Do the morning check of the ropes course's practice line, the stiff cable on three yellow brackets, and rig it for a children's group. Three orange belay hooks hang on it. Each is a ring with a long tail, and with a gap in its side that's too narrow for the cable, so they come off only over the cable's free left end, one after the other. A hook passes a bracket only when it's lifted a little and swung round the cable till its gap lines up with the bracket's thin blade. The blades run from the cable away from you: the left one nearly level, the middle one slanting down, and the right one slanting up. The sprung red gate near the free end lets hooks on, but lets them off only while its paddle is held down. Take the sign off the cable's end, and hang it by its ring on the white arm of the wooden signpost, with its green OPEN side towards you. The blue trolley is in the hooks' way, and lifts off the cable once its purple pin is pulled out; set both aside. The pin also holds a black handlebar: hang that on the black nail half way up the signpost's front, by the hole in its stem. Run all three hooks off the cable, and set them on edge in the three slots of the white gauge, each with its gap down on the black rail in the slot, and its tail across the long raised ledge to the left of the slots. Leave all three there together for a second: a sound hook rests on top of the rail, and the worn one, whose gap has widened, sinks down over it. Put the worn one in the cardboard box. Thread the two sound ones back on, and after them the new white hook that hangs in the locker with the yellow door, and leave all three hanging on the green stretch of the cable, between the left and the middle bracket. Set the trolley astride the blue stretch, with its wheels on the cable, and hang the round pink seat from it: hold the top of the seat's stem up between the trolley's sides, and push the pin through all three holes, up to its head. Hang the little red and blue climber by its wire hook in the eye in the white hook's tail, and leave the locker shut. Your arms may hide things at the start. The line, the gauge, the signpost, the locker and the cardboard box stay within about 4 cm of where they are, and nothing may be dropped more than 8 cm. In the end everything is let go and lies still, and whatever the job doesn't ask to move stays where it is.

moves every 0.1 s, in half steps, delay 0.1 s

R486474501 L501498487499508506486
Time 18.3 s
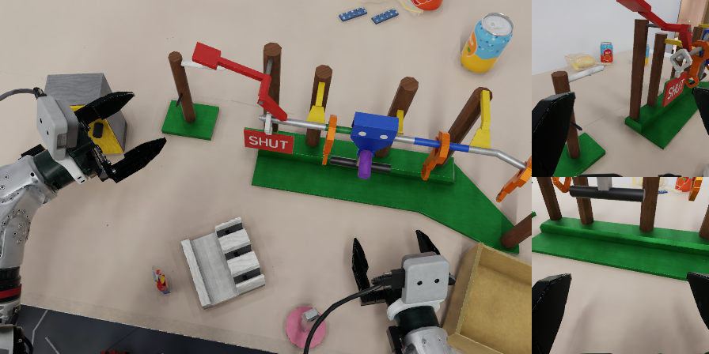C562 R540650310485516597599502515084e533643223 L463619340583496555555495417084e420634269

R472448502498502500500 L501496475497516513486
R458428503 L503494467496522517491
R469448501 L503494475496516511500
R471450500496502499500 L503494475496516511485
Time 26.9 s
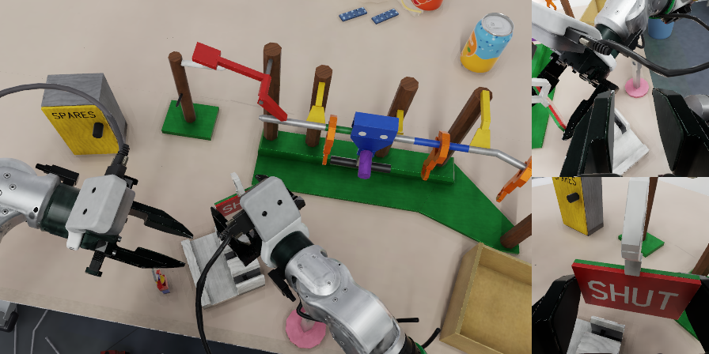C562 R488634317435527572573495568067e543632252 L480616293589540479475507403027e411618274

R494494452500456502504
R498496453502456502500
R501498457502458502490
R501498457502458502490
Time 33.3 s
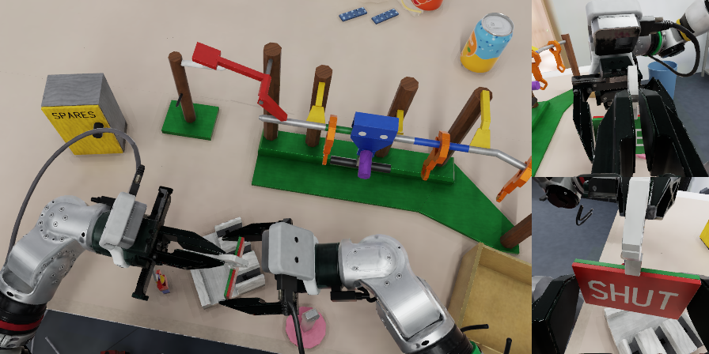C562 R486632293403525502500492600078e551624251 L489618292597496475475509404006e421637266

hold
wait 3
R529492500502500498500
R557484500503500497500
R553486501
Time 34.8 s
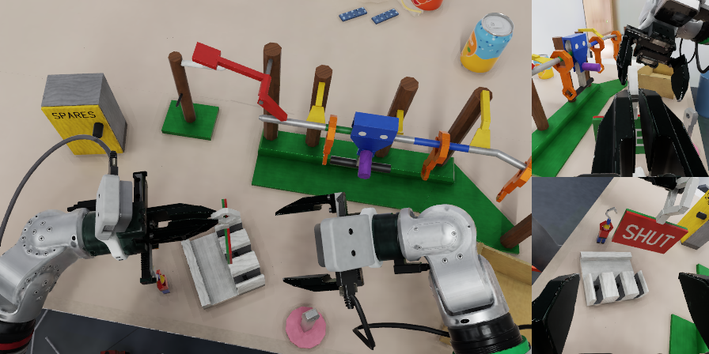C562 R505627301411546505485460590070e554616252 L486617306598494517517500402006e421638261

R545498529537492473493e506466511 L488494548487456499495
R545500529537490473495 L488494548487456499495
R541500528535490474493 L488498550489456498495
R543498529537490473495 L489498554492456500495
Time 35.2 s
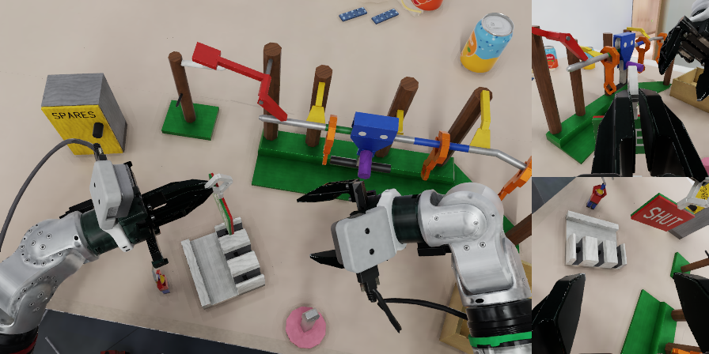C562 R512626306418557512472444578062e554612255 L484616316590496544544493410006e423640261

R543496529537490473493 L492500557492456500495
R544494531537490473495e501468514 L493504563495456503495
R546494531537492473493e503464512 L495512571497456505495
R545500527535492474495 L497518579499454506495
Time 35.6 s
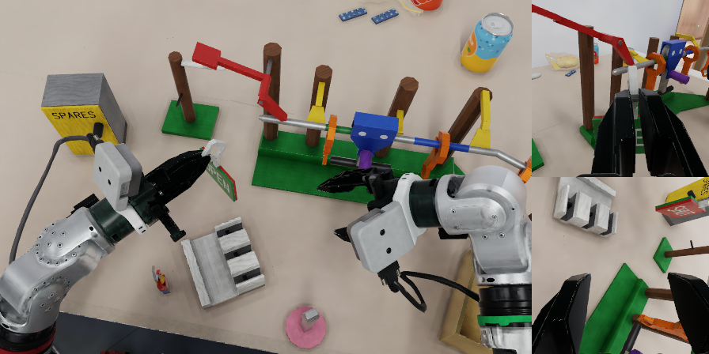C562 R519624311427565521458433561054e553609258 L482616327575496566565490425006e429642264

R538504524530492477493 L502528584504460509495
R536498523528492479494 L508530582510466510495
R531494522527494482500 L509530578513472512495
R531494520525494482495e498474509 L512528575515478513495
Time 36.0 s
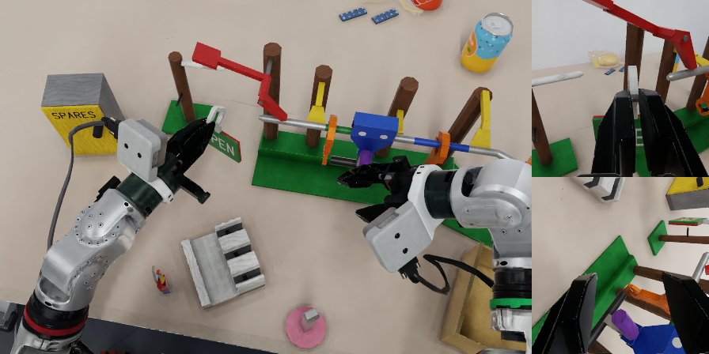C562 R525624315435569531446429544046e553605260 L483621343558497581581496442006e435642269

R527494519523494485500e498472509 L513526571518482515495
R526502515517496486500 L514526564517484513495
R524506509514498489500 L512522553517486511495
R514500507508498492500 L509510531512492508495
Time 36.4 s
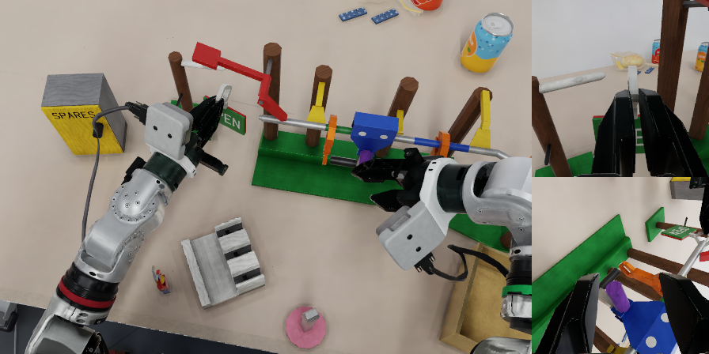C562 R528624318439570536439429536043e552603262 L484626353551495586586505450006e439641273

R519494512516496488495 L507500513507498505495
R522492518520496487495 L506492501
R527494519521496485500 L508488498
R519496512514498489500 L508488498
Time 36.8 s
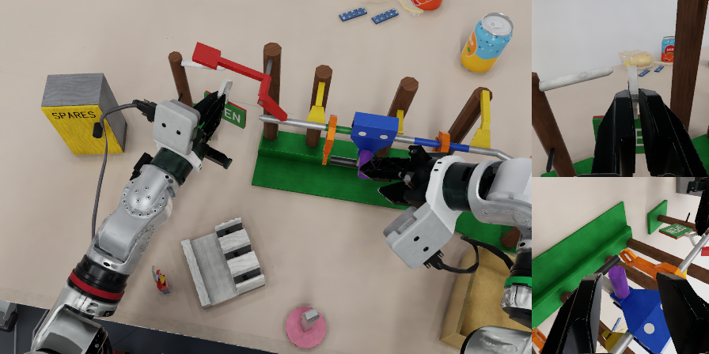C562 R531623320442570542433430525039e551602264 L484628355549495587587507451006e441640274

R518498508512498489495 L508488498
R516496509512498491495 L506490499
R517496511514496491500 L504494499
R517494513514496489500 L502496500
